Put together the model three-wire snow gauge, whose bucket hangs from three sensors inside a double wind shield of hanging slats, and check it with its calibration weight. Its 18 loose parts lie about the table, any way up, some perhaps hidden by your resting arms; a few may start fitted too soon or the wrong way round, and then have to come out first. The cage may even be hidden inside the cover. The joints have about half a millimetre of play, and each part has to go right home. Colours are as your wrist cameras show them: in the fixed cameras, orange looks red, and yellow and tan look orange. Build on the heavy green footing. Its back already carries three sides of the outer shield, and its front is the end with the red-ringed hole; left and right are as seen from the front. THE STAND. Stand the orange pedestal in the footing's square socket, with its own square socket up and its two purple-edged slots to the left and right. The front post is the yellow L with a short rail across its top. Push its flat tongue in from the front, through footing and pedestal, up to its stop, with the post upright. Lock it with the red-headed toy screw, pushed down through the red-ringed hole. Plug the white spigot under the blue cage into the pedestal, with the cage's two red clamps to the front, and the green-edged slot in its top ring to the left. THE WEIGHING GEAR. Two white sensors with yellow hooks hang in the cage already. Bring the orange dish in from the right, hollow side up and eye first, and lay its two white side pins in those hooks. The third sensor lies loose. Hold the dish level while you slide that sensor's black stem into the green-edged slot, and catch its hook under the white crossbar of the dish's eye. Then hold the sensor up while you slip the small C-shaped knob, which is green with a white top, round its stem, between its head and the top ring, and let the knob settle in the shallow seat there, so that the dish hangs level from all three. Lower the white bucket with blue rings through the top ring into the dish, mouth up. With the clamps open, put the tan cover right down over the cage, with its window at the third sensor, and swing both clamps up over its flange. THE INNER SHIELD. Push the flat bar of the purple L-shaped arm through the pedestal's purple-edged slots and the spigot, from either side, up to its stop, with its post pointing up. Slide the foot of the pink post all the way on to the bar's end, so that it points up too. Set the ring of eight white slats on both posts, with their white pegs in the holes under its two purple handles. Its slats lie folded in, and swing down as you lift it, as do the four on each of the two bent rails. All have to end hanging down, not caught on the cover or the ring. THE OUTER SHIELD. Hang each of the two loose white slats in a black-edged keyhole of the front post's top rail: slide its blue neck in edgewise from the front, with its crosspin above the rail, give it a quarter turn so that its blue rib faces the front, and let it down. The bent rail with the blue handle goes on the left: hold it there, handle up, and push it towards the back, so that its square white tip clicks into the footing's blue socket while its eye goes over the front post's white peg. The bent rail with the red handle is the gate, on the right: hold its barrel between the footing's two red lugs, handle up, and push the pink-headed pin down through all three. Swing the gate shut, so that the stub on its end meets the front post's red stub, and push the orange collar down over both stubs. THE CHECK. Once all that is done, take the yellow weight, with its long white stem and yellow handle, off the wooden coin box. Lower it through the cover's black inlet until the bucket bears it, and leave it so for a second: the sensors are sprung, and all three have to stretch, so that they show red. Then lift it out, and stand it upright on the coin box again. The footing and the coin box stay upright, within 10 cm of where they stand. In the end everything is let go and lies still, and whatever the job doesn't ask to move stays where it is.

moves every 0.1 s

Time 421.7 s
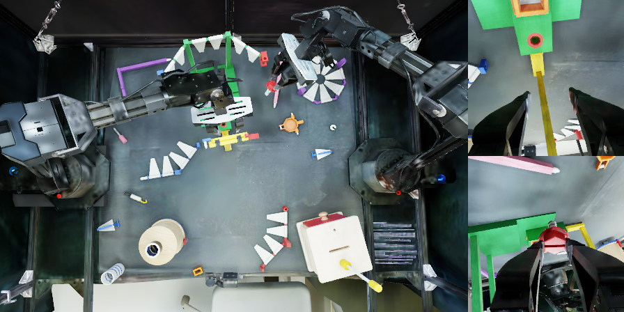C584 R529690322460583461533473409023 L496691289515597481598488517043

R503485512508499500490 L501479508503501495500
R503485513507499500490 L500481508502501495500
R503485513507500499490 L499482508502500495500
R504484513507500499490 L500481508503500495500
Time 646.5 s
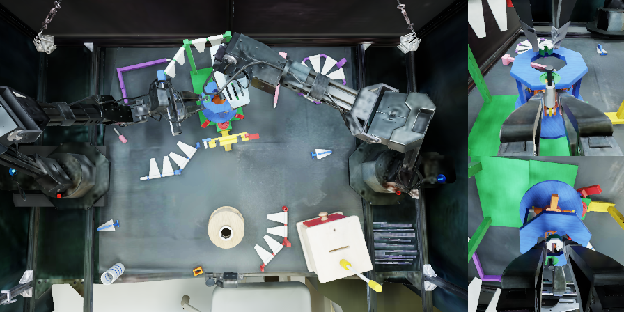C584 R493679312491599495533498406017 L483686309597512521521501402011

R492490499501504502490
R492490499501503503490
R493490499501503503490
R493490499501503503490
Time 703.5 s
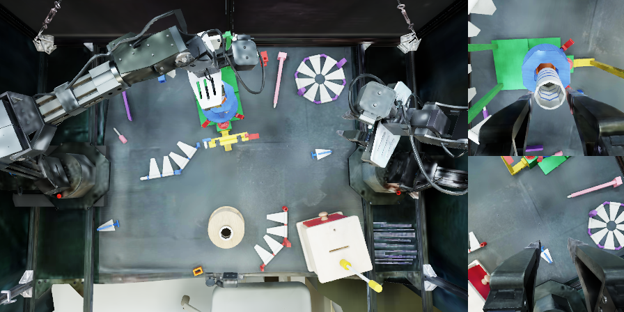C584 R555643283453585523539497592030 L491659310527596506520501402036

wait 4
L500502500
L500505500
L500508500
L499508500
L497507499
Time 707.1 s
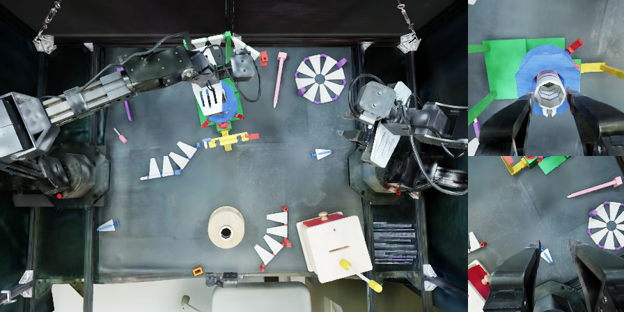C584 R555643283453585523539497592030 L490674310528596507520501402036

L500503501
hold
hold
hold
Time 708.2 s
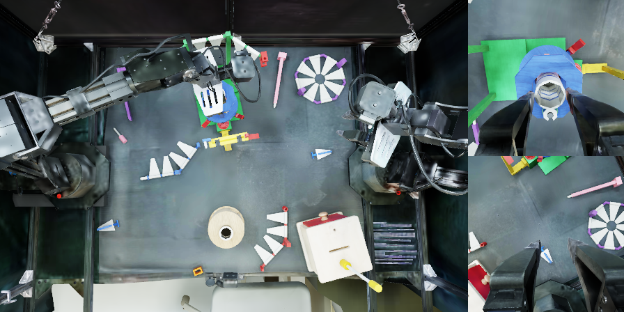C584 R555643283453585523539497592030 L491676311528596507520501402036

L499504499
L499502499
L499502499
L499502499
L499502499
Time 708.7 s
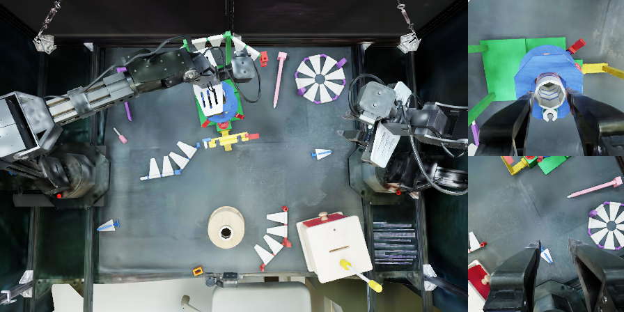C584 R555643283453585523539497592030 L491677310528596507521501402036

hold
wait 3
L500502500
L500504500
L500505500
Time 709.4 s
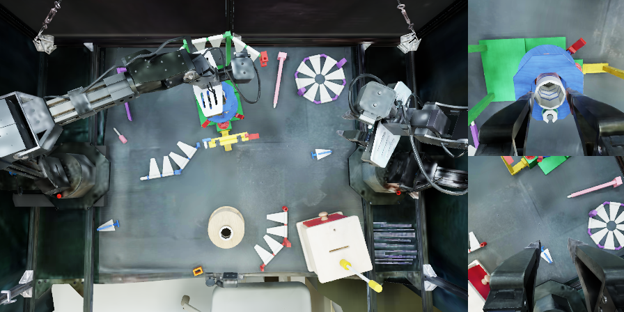C584 R555643283453585523539497592030 L491678310528596507520501402036

L500503500
L500502500
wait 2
L500500501499500500514
L500500501499500500513
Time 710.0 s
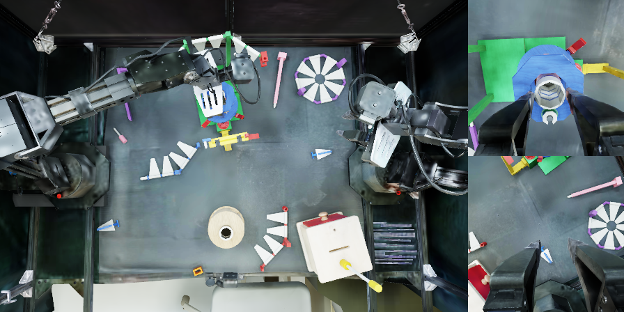C584 R555643283453585523539497592030 L491678310528596506520501402036

L500500500500500500511
hold
hold
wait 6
L496485498
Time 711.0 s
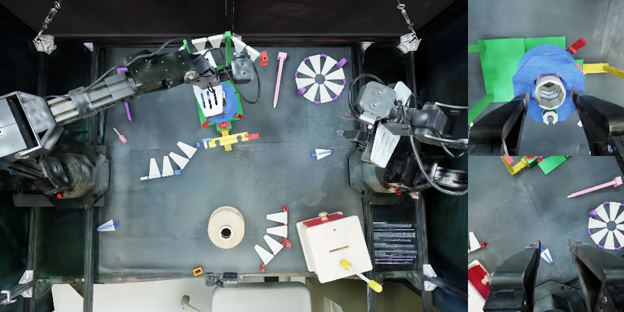C584 R555643283453585523539497592030 L490679310528596506520501402047

L493470496
L492454484501507500500
L494445472501514499500
L493444461501519500500
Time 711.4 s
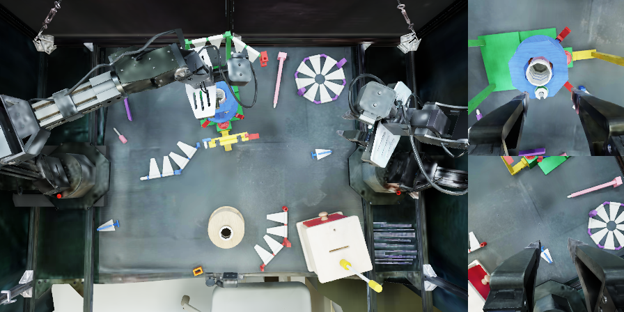C584 R555643283453585523539497592030 L487666305525597504511501401047

L493446455501522500500
L491453455500522500500
L490458457500522499500
L495469460500522499500
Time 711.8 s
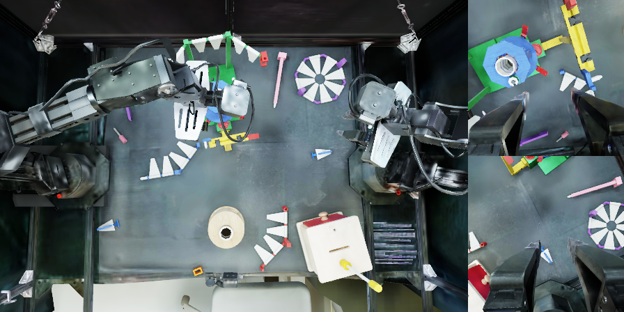C584 R555643283453585523539497592030 L485653289524597497484501401047

L500479462500522499500
L506490463500522500500
L510497463500523500500
L513505464499523500500
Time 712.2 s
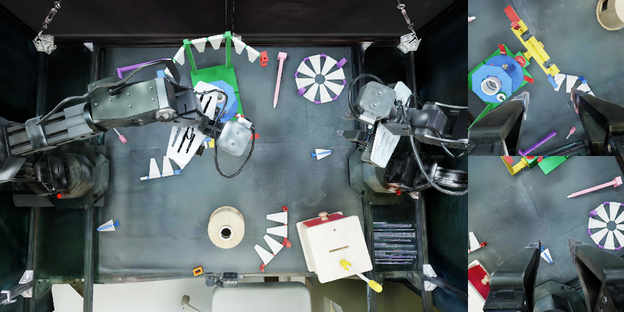C584 R555643283453585523539497592030 L487650277522597491457502410047

L514511464499522501500
L514514464499522501500
L514514462499522500500
L513515462499522500500
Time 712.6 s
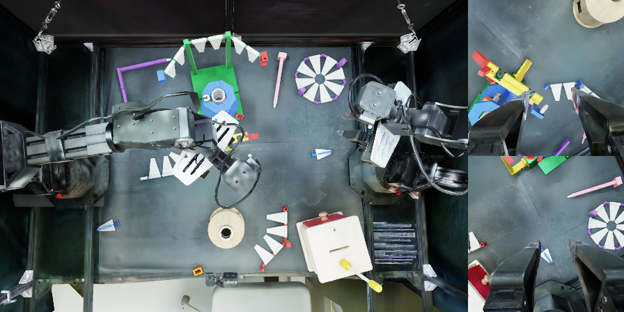C584 R555643283453585523539497592030 L491654264518597486434501425047

L513515461498522500500
L511514460498522500500
L509515459498522500500
L508514459499522500500
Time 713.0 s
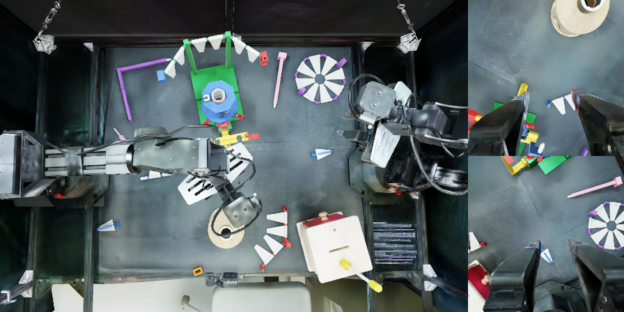C584 R555643283453585523539497592030 L494660251513597480416500445047

L507515459499523500500
L505515458498523500500
L504515458497522500500
L502509472498514500500
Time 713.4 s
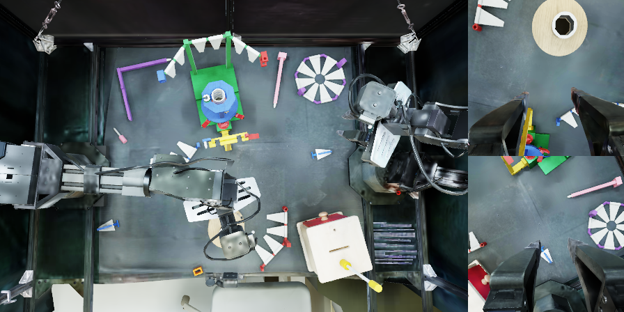C584 R555643283453585523539497592030 L496665238507597477405499469047

L501507474498512499500
L501508474498513499500
L501508474498513500500
L500506480498509500500
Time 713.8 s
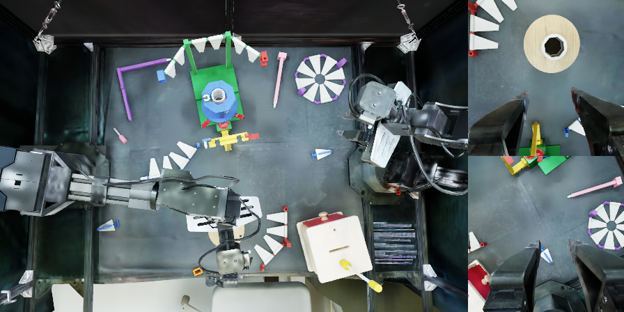C584 R555643283453585523539497592030 L496668230504597475401500483047

L499504483498508500500
L499504485499507500500
L499505485499507500500
L499503485499507500500
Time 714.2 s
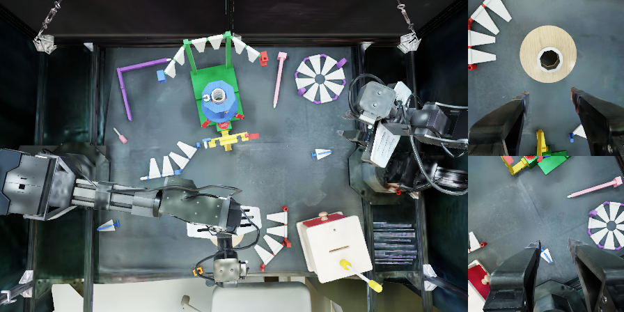C584 R555643283453585523539497592030 L496670227502597474401500490047

L500502487498506500500
L500502489498505500500
L500502489499505500500
L499502488499505500500
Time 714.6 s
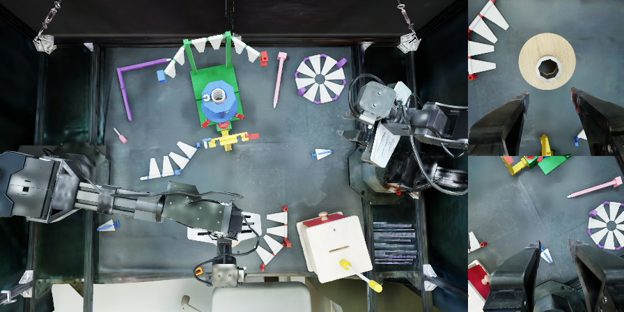C584 R555643283453585523539497592030 L496671223501596474400500496047

L499501490499504500500
L499500493499503500500
L500499495
L500499496
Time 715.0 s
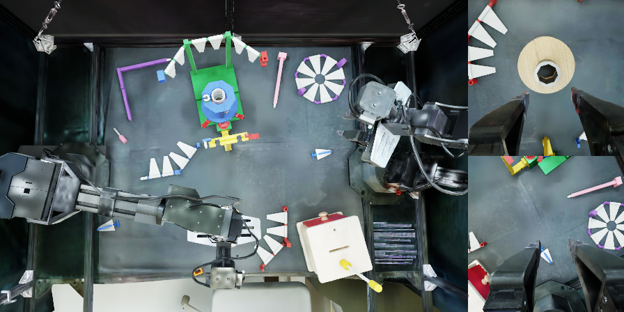C584 R555643283453585523539497592030 L496672222500596474400500499047

L500498496
L500498496
L500499497
L500500498
hold
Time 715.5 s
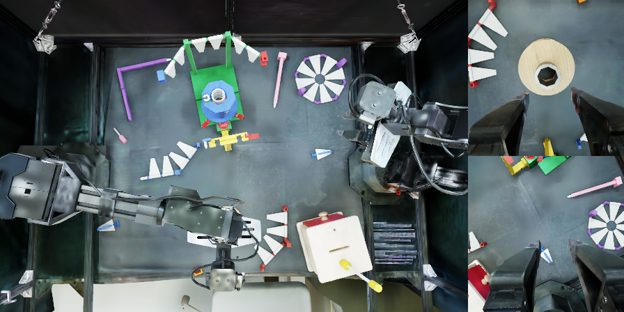C584 R555643283453585523539497592030 L496671221500596473400500500047

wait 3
L500509497
L500517495
L499522493
L497520495
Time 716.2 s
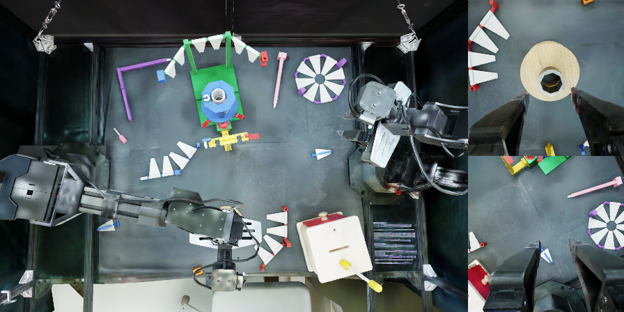C584 R555643283453585523539497592030 L497675220501596473400501500047

L497518497
L497515497
L496515497
L496512498
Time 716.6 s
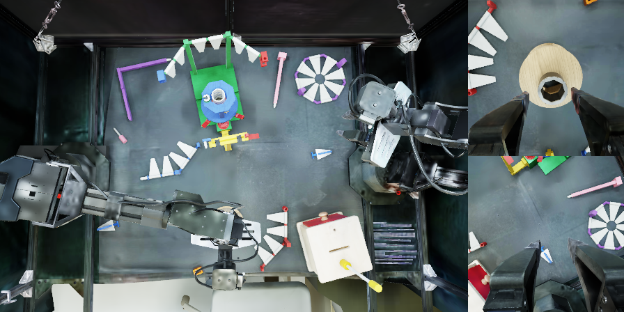C584 R555643283453585523539497592030 L497679219501596473400501499047

L496511498
L496512499
L496513498
L496513498
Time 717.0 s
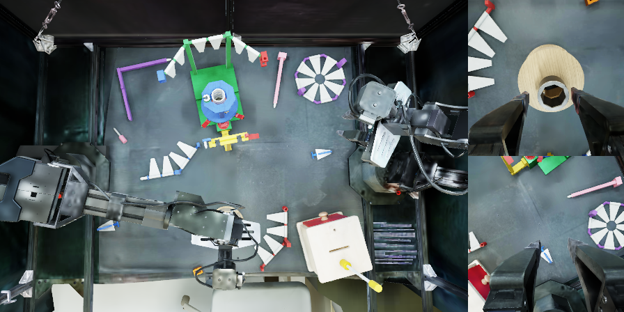C584 R555643283453585523539497592030 L497681218501596473400501499047

L496510499
L496507499
L496505499
L496505500
L496505500
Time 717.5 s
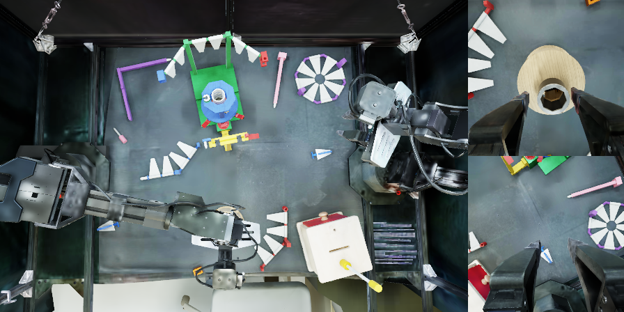C584 R555643283453585523539497592030 L497682218501596473400501500047

L496504500
L497504500
L498503501
hold
